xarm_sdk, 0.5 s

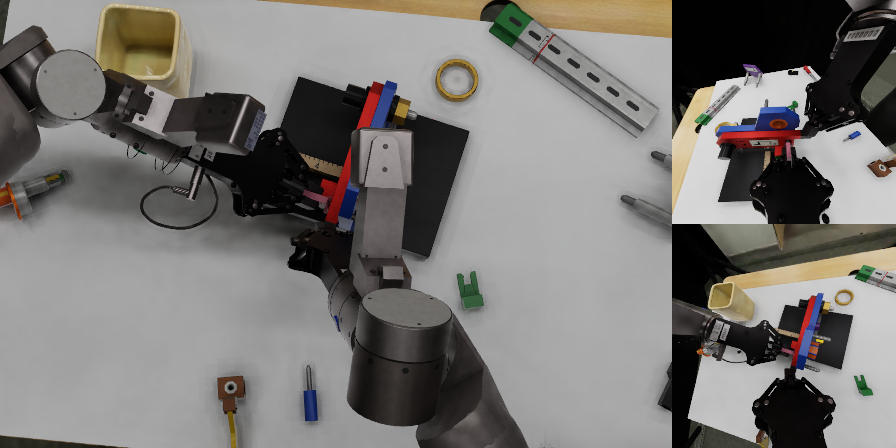R 340 25 117, 49 29 -82, 9 -95 -29, 0. L 381 43 87, -20 -84 -50, -97 23 0, 7. Camera 149 -7 1087, 20 2 -98, 10 -99 0
right.set_servo_cartesian([340.3, 25.0, 117.5, -160.8, -29.6, -4.6])
right.set_gripper_position(0)
left.set_servo_cartesian([381.1, 43.0, 87.3, 179.7, -60.1, -103.0])
left.set_gripper_position(82)

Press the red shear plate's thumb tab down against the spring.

right.set_servo_cartesian([340.3, 25.0, 117.5, -160.8, -29.7, -4.7])
left.set_servo_cartesian([379.3, 37.8, 87.0, 186.9, -59.6, -109.7])
left.set_gripper_position(0)
